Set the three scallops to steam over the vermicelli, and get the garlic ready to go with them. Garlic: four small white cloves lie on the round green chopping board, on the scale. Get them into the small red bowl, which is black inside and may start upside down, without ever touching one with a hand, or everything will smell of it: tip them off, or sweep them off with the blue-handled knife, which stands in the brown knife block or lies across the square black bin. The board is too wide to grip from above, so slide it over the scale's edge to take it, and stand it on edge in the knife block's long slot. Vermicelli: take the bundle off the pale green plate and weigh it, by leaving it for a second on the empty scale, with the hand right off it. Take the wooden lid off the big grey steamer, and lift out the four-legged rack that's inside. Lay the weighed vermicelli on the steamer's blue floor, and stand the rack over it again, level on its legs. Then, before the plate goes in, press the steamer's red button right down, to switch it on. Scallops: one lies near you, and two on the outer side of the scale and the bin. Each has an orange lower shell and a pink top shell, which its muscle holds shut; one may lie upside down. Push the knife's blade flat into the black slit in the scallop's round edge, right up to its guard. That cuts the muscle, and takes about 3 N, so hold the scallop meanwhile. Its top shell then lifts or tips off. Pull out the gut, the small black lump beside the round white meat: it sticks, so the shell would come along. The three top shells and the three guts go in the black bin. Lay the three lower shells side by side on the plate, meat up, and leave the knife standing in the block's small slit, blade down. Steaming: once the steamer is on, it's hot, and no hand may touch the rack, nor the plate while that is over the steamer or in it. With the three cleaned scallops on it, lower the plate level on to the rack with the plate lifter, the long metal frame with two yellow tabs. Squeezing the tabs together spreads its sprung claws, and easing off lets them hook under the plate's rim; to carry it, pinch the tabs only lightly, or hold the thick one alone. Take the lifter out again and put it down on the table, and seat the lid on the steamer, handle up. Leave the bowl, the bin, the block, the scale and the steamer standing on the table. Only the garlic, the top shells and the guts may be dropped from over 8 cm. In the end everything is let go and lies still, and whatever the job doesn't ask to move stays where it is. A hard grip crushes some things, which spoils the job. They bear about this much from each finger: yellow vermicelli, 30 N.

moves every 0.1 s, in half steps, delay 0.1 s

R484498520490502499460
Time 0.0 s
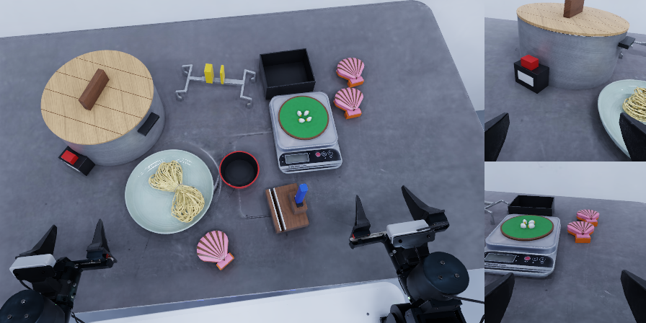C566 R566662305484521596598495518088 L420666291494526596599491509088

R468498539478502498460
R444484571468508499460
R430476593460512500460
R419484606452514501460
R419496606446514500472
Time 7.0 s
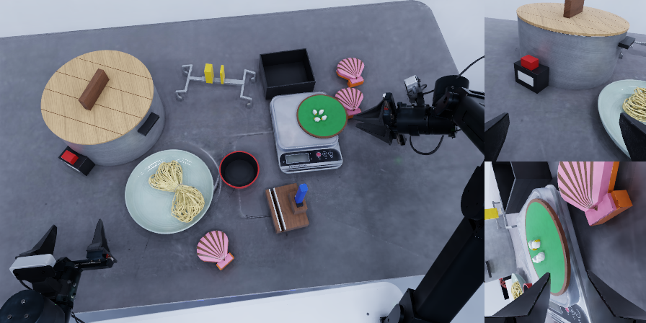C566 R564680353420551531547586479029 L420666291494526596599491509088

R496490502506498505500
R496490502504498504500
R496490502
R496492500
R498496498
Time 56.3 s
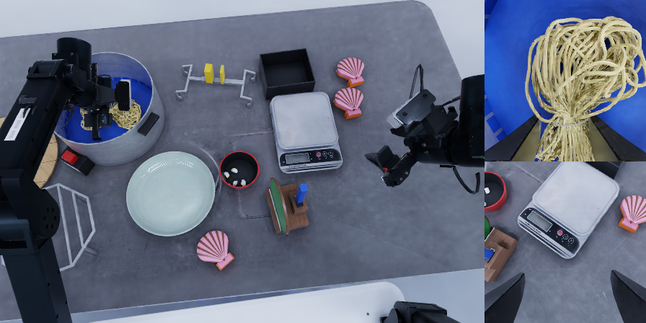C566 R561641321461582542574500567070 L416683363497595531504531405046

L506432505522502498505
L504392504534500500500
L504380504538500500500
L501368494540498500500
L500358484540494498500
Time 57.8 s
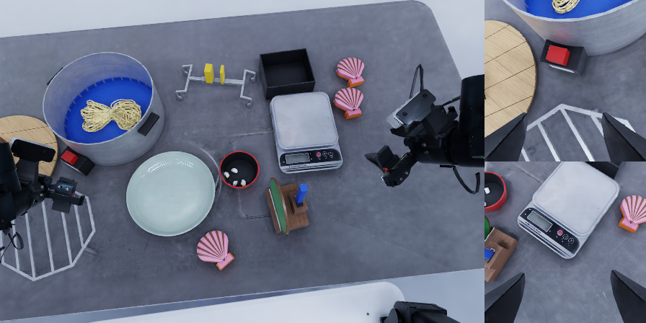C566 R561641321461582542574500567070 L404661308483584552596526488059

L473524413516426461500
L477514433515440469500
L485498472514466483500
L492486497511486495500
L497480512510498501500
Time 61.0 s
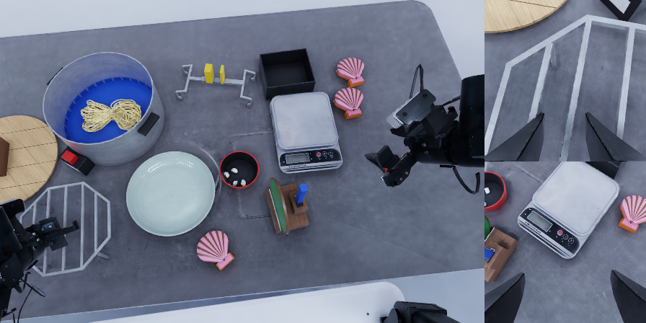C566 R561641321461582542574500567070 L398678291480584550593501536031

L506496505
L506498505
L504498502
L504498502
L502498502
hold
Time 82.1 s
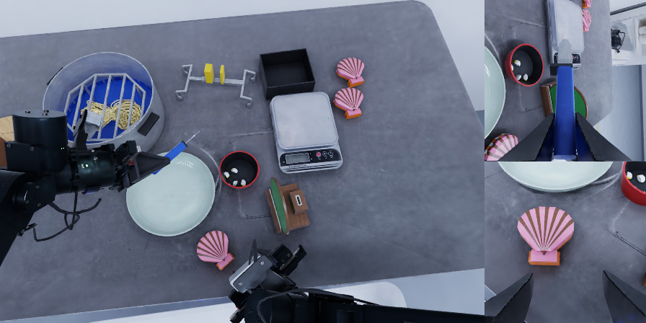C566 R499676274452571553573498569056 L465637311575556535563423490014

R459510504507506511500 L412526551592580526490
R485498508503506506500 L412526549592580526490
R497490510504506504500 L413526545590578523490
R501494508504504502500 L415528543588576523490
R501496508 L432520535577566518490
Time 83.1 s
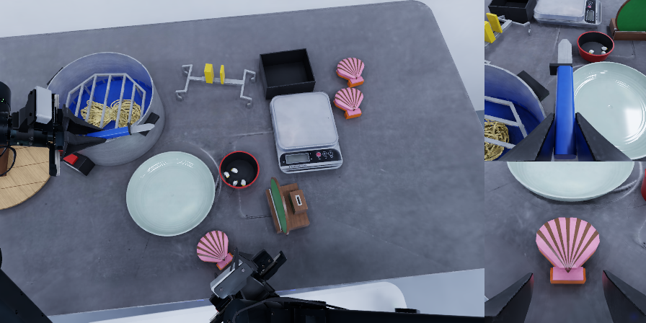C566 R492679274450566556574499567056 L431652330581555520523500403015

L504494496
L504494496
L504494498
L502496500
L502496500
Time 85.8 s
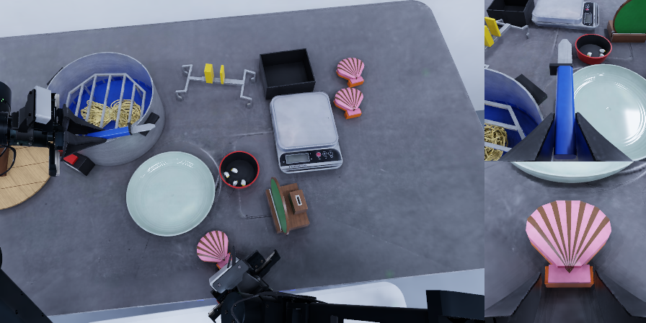C566 R490690276450566556574500567040 L431651329582554519523500403015

R500500500500500500463
R500500500500500500463
R500500500500500500463
R504472496 L524506497
R507442493 L547512491
R510404501500498502490 L584518487
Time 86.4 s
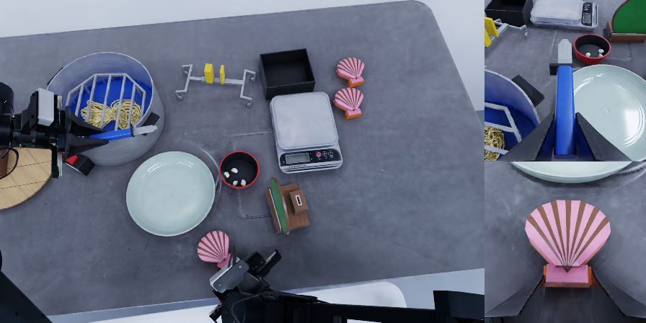C566 R491687276450567555574499567038 L434652328582554519522500402015

R515390508500494502490 L604524487502496502490
R529394547502478500490 L609522493
R540406581502460498490 L600520502502494504490
R543416607504444496490 L573514514502494504490
R539420609504432498490 L556508522502494504490
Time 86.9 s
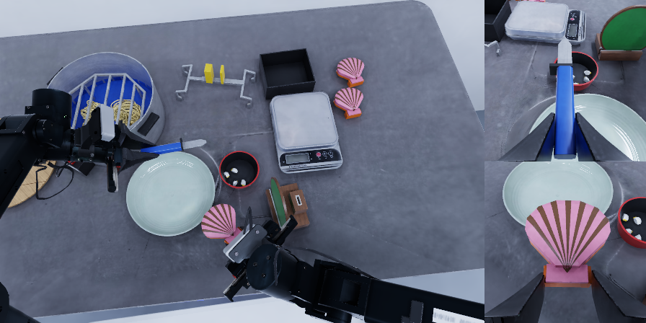C566 R497664288442566548565502576038 L458656323583554517521499402015

R540440615504426502490 L526502519504494502490
R540458615504422504490 L509502513504496502490
R542488617504420504490 L497502510
R544506617503418506490 L495502510
R545524611503420506490 L495502510
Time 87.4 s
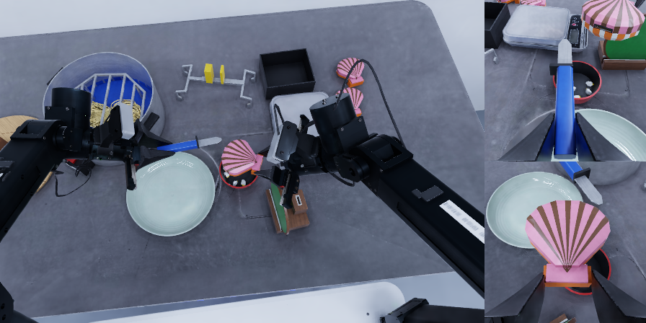C566 R508655321427567514520501598038 L464657325582554518522499403015

R543530605501424508490 L497502510
R497516550499446508490 L497500508
R456504501497468508490 L497500506
R448486478497484508490
R471488489497494510490
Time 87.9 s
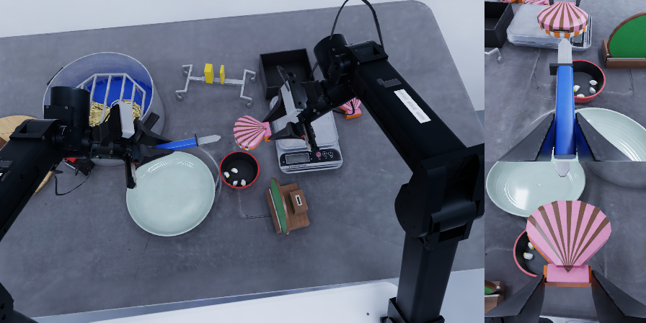C566 R512661339427567485480500598037 L464657326582554520523501403015

R496494498495500508490
R498496498495500506490
R495496493495500506490
R494494495495500506490
R494494495495500506490
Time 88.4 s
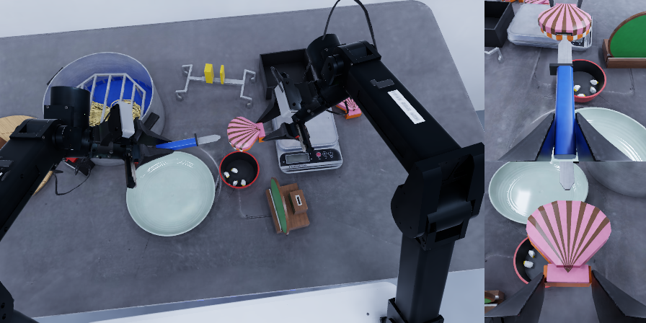C566 R508660339426566484478499597037 L463657326581554520523501403015

R496496496
hold
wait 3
L506496501
L510494501
L514494501
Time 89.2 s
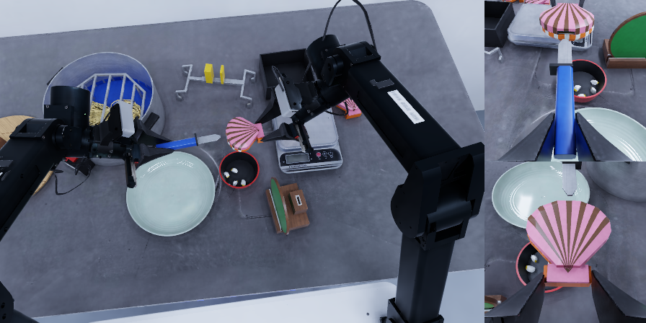C566 R508660338425564483478500597037 L464657326581555520523501403015

L514498501
L514498501
L516498502
L512502501
L506506501
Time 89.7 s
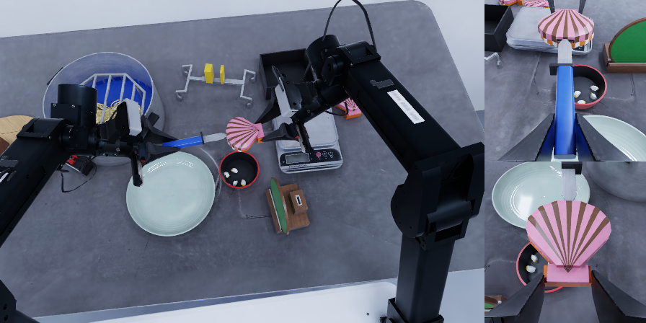C566 R508660338425564483478501597037 L467656327581555520523501403015

L504510500
L504514498
L508506499
L512498499
L510498499
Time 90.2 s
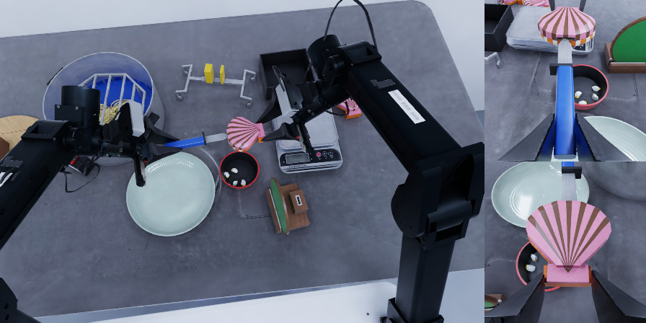C566 R508660338425564483478501598037 L468657327581554520523501403015

L504498500
hold
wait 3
L516500504
L532500505
L545498509
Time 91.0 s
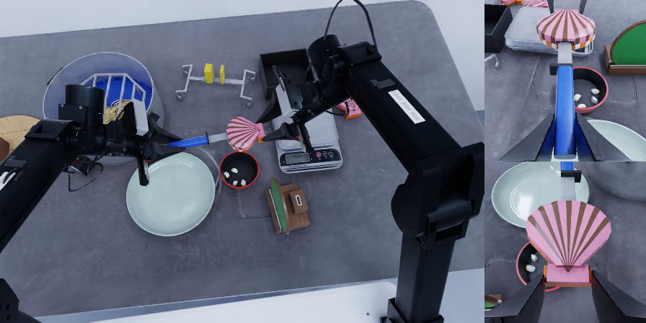C566 R508660338425564483478501598037 L470657327581555520523501403015

L545498511
L543500513
L541500512
L527498509
R492496497 L518494504
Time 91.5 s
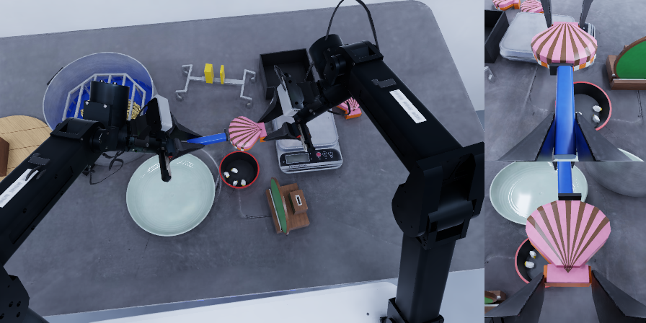C566 R509660339426565483479501598037 L478658329581555520524500403015

R490496497 L510494501
R492496495 L508494501
R492496495 L508494501
R492496495 L508494501
R492496495 L508494499
R492496495 L508494499
R492496495 L508494501
R492496495 L508496499
R494496495 L508496499
R492496495 L508496499
R492496495 L508496499
R492496495 L485494494
R492496495 L463494490
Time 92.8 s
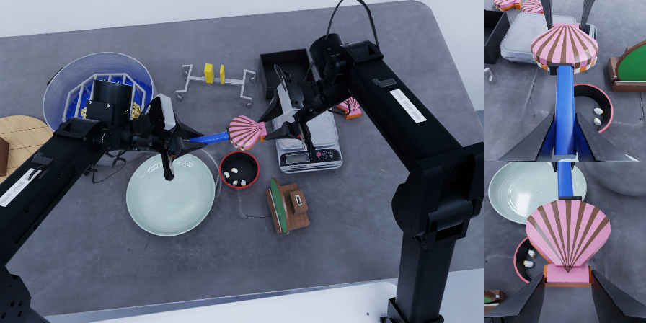C566 R509660339426565484479500598037 L479658330581556520524500403015

R494496495 L441494486
R508502505 L429498483
R519510512503504492490 L415502489498494504490
R521510512503504492490 L404502496497490506490
R519514526498520496490 L388496512497478506490
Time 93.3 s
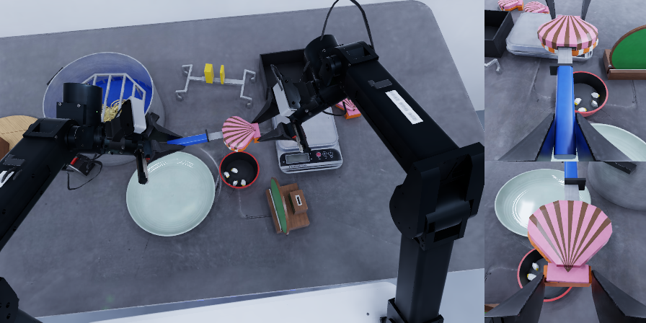C566 R506658337423562482477501597037 L467656328582553521524501403015

R520514542496538502490 L377488523497470506490
R523510569495562510490 L393486521498472504490
R523504587494576515490 L414488515498478504490
R522502599494584517490 L451498503496488502490
R523502603492586517490 L476502496496494502490
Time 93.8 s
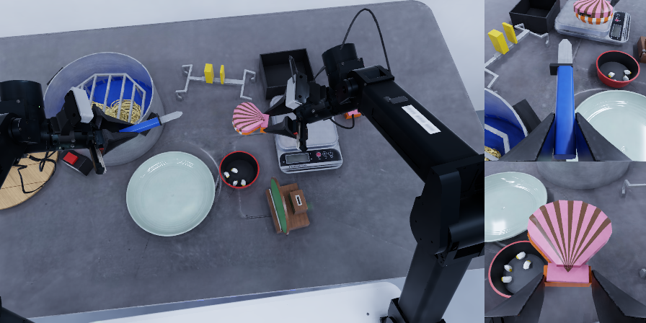C566 R512663347419558507515509599037 L445652334576554536542503409014

R525498605494588517490 L493506491494498501490
R529496606494590519490 L493508491494498501490
R531494606494590519490 L493508491494498501490
R531492604496590520490 L493506491
R532496602496590520490 L493506493
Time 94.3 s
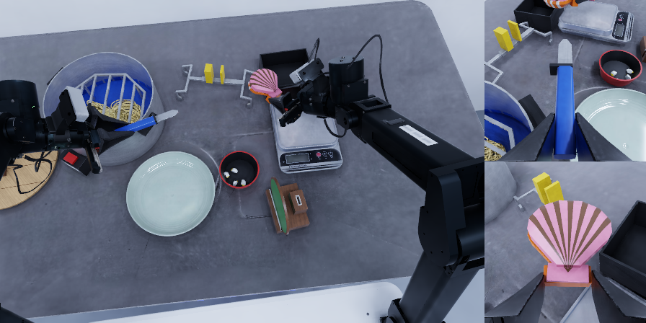C566 R517667365430553549566521572037 L444652334576554537543502410014

R536502598494592519490 L494504495
R533496592491590531490 L496502498
R529488587489590543490
R513482564487578565490
R502478542485568583490
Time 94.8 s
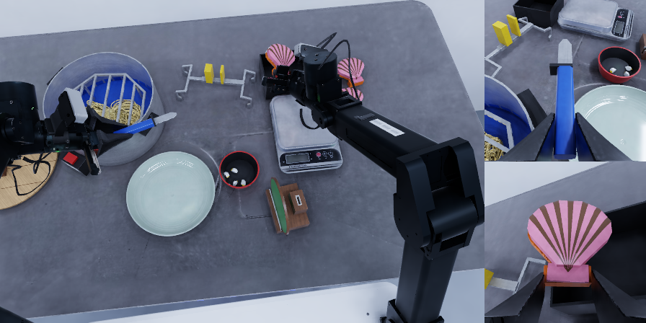C566 R522670384466551579589545509037 L443653333575555536543501410015

R489472529488558595490
R487468529492554600490
R485466527492554600490
R488470523490554599490
R496470522487552601490
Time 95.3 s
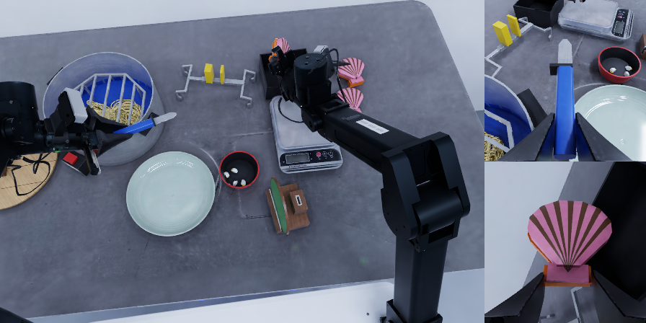C566 R518669388467541585541587474037 L443653333575555536543501410015

R506468523487548603490
R522466522485544605490
R534466524483540605490
R540464524483538605490
R536464522485536605490
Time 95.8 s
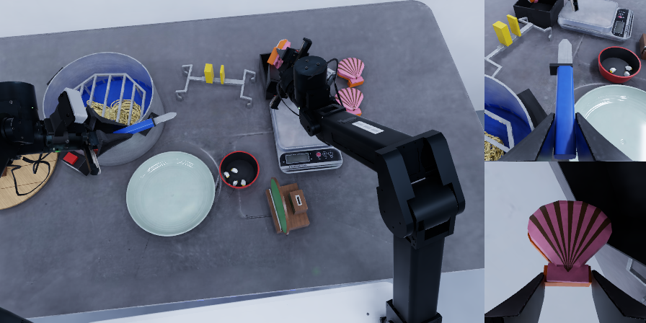C566 R517664391468531590453577457037 L443653333575555536543501410015

R528468517488530591490
R525472515490526577490
R519478510495518546490
R515486508502512520490
R512488505505508507490
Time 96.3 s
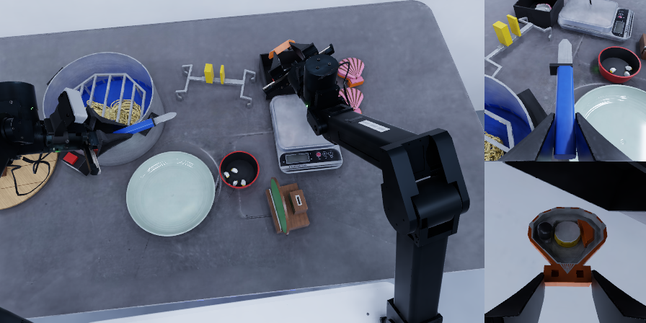C566 R521660393469524592414535462037 L443653333575555536543501410015

R511488507506506503490
R509488507506506503490
R511488507506506503490
R510490505504504500490
R506496503
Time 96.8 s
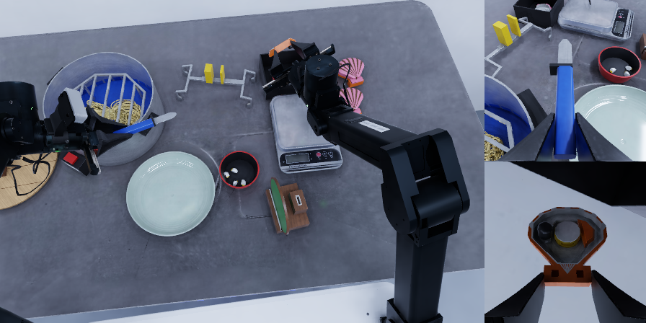C566 R521659393470522593413534464037 L443653333575555536543501410015

hold
hold
hold
hold
R495498487506490479490
R491498473512480459490
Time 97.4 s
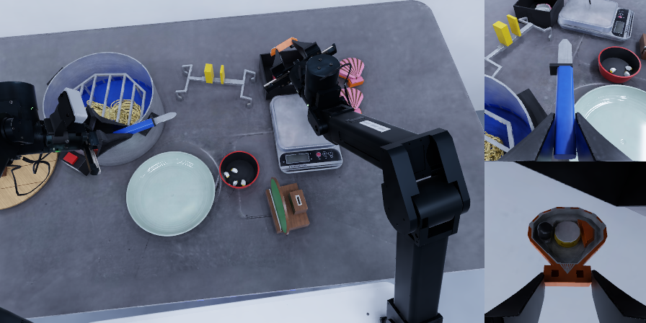C566 R522659393471522593413535464037 L443653333575555536543501410015

R485494454519466432490
R480488446525458416490
R478490439528454404490
R478498437528452400490
R479502435527450398490
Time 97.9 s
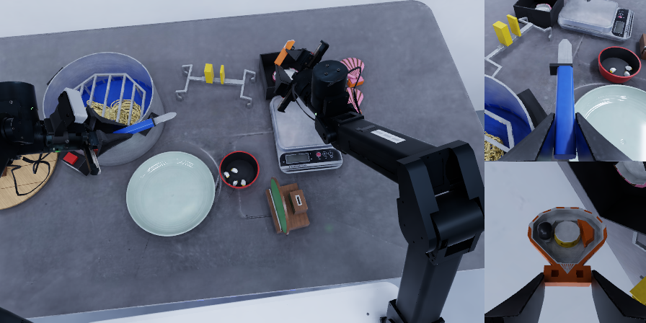C566 R520658383461527588457579456037 L443653333575555536543501410015

R477502433527450398490
R475502431530448401490
R471504431532446401490
R460508425539438412490
R450510422544430422490
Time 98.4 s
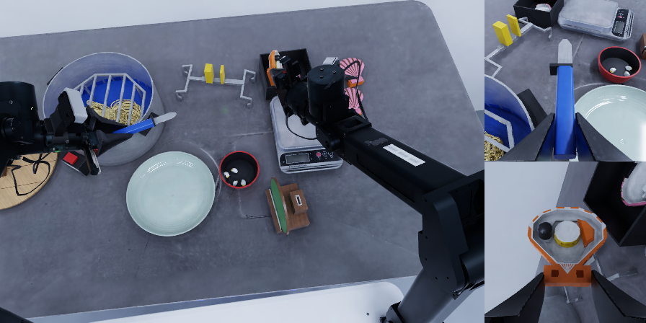C566 R514658368453542578539589476037 L443653333575555536543501410015

R436514421548424441490
R428512422549420453490
R420508423549416469490
R415504425549414477490
R415508425546412481490
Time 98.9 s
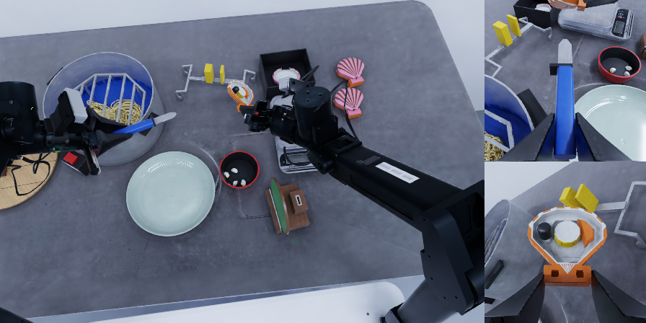C566 R501662352432542560568567531037 L443653333575555536543501410015

R418514423544414480490
R416512419544414482490
R418516417544414482490
R420518417542412482490
R424520416540412482490
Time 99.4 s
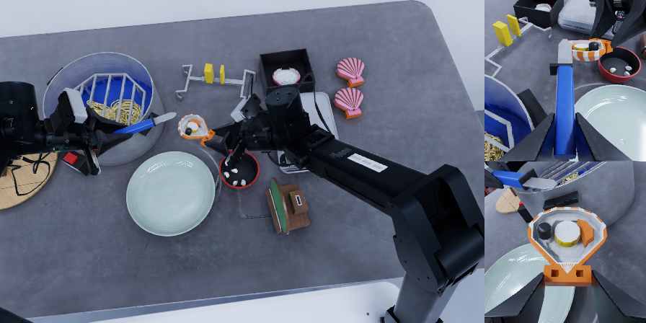C566 R479665335410541515530535589037 L443653333575555536543501410015

R427522414540412482490
R429526410538412482490
R433538413534420481490
R438550415530426483490
R458566439517454490490
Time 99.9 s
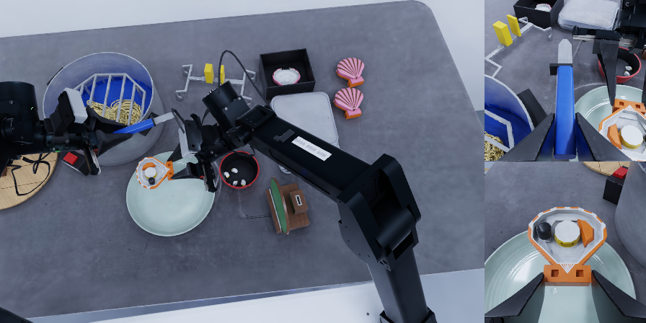C566 R459670319421556474470504595037 L443653333575555536543501410015

R476574461505478494490
R491546487
R498514498
R500496496
R501494494
